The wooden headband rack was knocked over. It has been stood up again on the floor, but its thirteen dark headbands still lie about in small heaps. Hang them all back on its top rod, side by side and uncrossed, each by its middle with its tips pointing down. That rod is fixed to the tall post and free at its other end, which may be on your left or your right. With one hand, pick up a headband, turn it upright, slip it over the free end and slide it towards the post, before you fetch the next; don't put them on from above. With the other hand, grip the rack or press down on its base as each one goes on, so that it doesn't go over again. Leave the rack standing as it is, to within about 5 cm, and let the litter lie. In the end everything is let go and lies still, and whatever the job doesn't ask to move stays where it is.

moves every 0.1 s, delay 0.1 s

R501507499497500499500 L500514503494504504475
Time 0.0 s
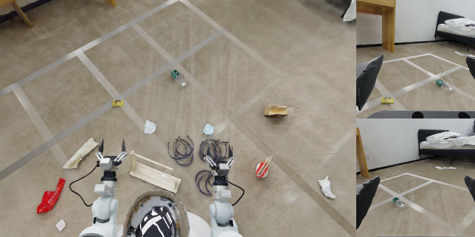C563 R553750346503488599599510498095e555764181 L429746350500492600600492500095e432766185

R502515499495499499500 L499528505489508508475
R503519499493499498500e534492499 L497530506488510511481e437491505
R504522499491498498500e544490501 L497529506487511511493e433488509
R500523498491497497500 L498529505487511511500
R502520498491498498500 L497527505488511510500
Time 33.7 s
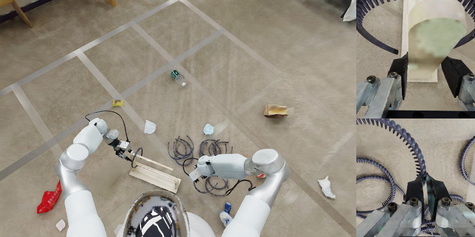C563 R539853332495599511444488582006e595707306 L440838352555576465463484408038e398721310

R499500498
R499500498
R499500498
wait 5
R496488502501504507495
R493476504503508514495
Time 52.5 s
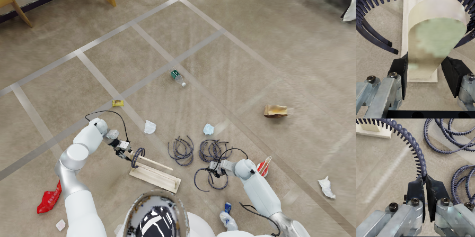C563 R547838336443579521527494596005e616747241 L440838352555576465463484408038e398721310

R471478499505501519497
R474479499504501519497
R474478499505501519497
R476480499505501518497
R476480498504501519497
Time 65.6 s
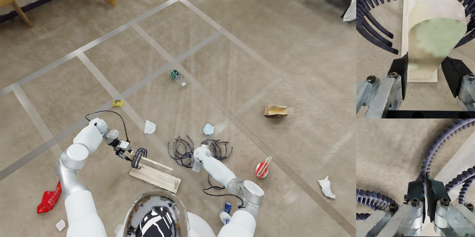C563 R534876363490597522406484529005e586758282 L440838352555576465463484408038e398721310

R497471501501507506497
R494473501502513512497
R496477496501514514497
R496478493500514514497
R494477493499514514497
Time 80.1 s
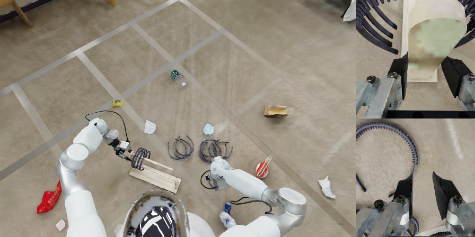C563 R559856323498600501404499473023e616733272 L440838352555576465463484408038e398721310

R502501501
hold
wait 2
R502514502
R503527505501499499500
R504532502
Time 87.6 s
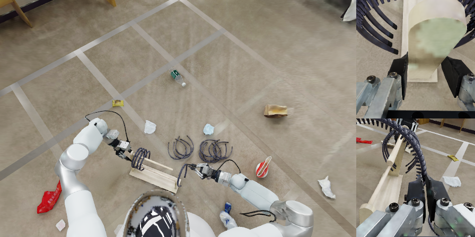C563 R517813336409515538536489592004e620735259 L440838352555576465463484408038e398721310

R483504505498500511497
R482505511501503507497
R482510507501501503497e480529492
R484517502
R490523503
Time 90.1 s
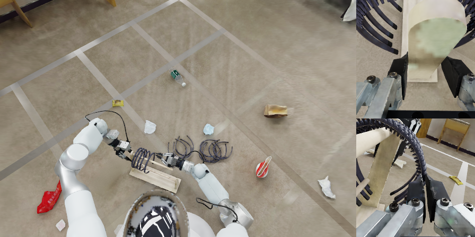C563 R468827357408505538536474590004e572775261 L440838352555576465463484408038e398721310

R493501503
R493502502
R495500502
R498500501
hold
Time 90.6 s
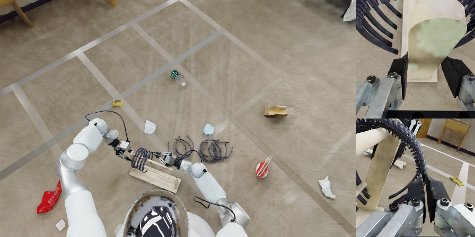C563 R465827358408505538536474590004e569776262 L440838352555576465463484408038e398721310

hold
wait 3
R500500500500500500520
R500500500500500500520
R500500500500500500517
R500500500500500500506
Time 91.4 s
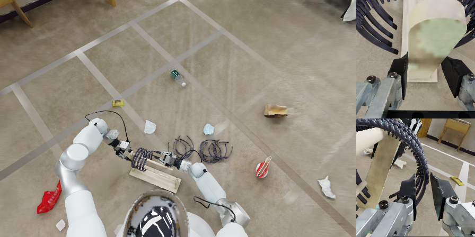C563 R465828358408505538536474590019e570776262 L440838352555576465463484408038e398721310

hold
hold
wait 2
R511500498501500499500
R521500495501501498500
R533503497503502491500
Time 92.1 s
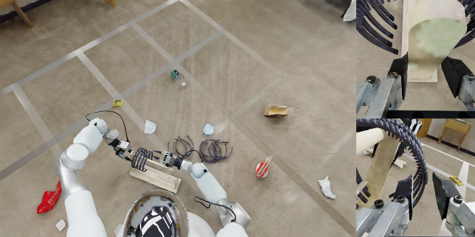C563 R468828357408506539536473589023e571775261 L440838352555576465463484408038e398721310

R536504501505502486500
R523497503505501491500
R521498502504500491500
R528505501504501486500
R528503504504501489500
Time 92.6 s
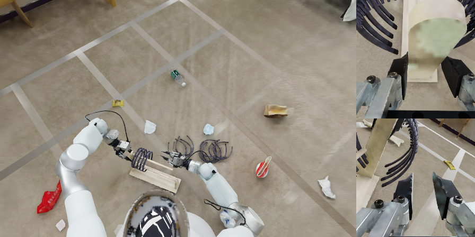C563 R482831358412523542531461587023e584772256 L440838352555576465463484408038e398721310

R525502503503500490500
R529506503504500486500
R527504504504500488500
R525503503503499489500
R529506503503499487500
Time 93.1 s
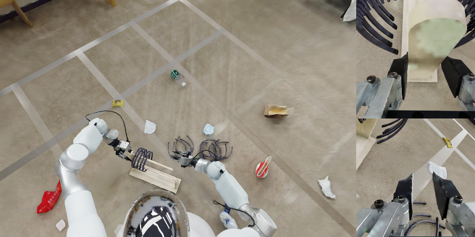C563 R497835359419539544522450584023e594766253 L440838352555576465463484408038e398721310

R528504504503499488500
R527504503503498488500
R529506503503498486500e511491498
R527505504502499488500e509493498
R526504503502498489500
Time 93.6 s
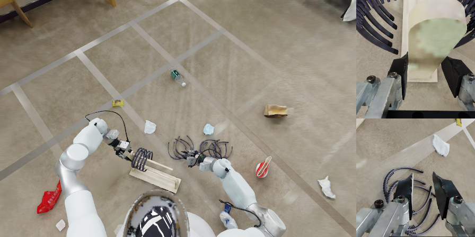C563 R512839361430556545507443582023e601761253 L440838352555576465463484408038e398721310

R531507502502497486500
R528505504502498489500
R526504503502497489500
R531507502501496486500
R528505503501498488500
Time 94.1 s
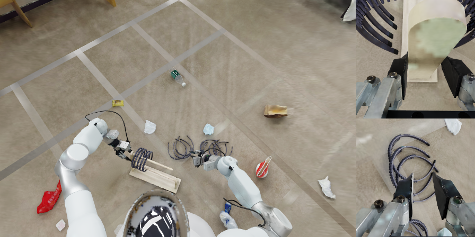C563 R527843362442569543490442581023e606756254 L440838352555576465463484408038e398721310

R527504503501497488500
R531507501501496486500
R529503504501497489500
R528504502500497489500
R532506501500495486500
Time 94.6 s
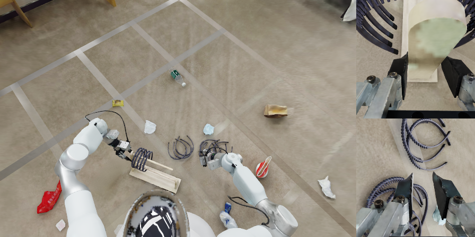C563 R542846363457580541474445579023e609751257 L440838352555576465463484408038e398721310

R529505502500496488500
R529504503499497489500
R534506501498496486500
R532504502499496488500
R531504502499496489500
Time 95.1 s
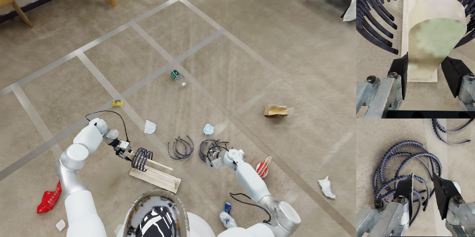C563 R558849363474589537456455577023e611748260 L440838352555576465463484408038e398721310

R535506501498495487500
R531504501498496488500
R531503501498496488500
R535505501497495487500e498499506
R530504501497496489500e497500505
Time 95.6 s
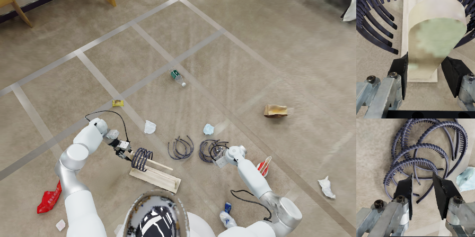C563 R574851363491594532441469574023e612745263 L440838352555576465463484408038e398721310

R525504502497496490500
R523504502497495490500
R523504501497496491500
R517503500497497494500
R512504500498497495500
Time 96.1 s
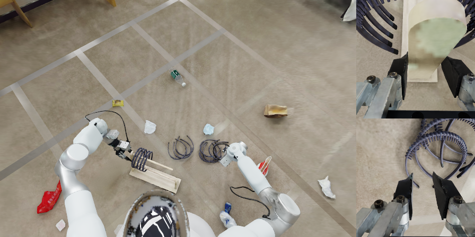C563 R587853364505596526431484571023e611745267 L440838352555576465463484408038e398721310

R511505500498497495500
R509506499498497495500
R508504500498498496500
R506504500498498497500
R507503501499498497500
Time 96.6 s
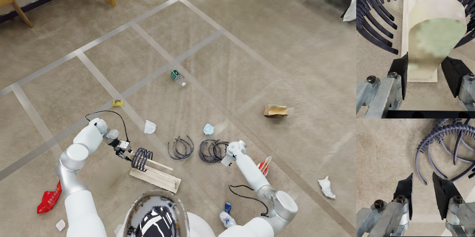C563 R592855364512596524427492568023e609745270 L440838352555576465463484408038e398721310

R507504500499498497500
R506504499499498497500
R502502499
hold
hold
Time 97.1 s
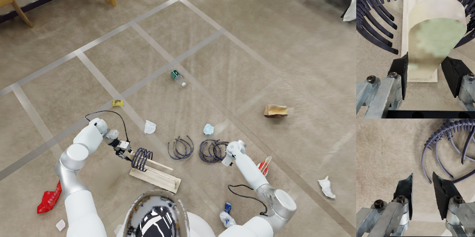C563 R594856364515596523425496566023e608745271 L440838352555576465463484408038e398721310

hold
R502512505
R505524510499500500500
R507529508
R509524506
R508520503
R505511502
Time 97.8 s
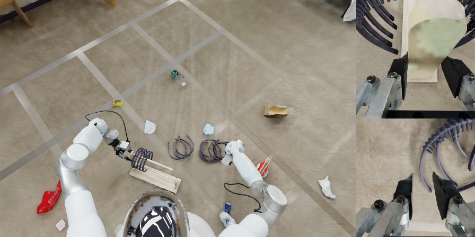C563 R596866368515596522425496566023e602749276 L440838352555576465463484408038e398721310

R504509501
R503509502
R502511501
R502509501
R502508501
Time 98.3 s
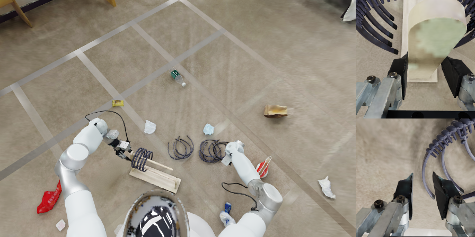C563 R597871369515596522425497566023e598750278 L440838352555576465463484408038e398721310

R503507501
R503508501
R502506501
R501503500
hold
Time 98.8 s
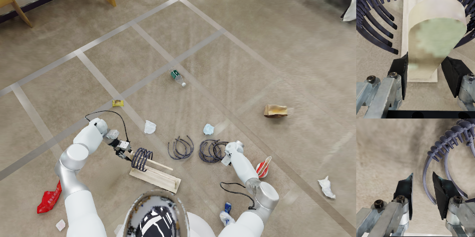C563 R598874370515596522425497566023e596752280 L440838352555576465463484408038e398721310

hold
hold
R500500500499500500478
R500500500499500500478
R500500500500500500486
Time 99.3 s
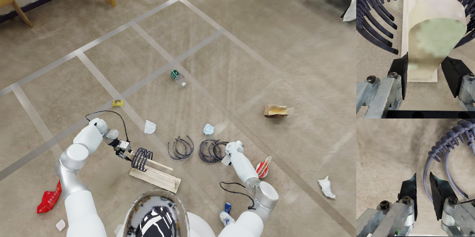C563 R598875370515596522425497566016e596752280 L440838352555576465463484408038e398721310

hold
hold
hold
R501488499
R501476499
R495464499502505507499
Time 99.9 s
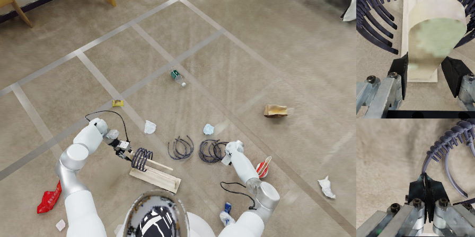C563 R598872369516597521425498566003e598750278 L440838352555576465463484408038e398721310

R488459497505509514499
R486457493505511516499
R481459489503511516499
R484475495502506510499
R494490499502501503499
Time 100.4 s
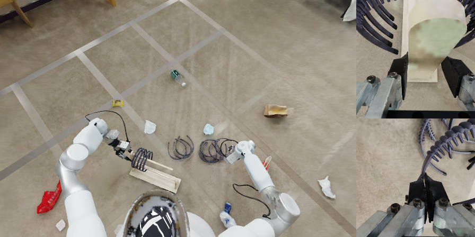C563 R592853366498597526440478577002e611744267 L440838352555576465463484408038e398721310

R498499499
hold
hold
hold
R489493493500503504499
R478487485501507509499
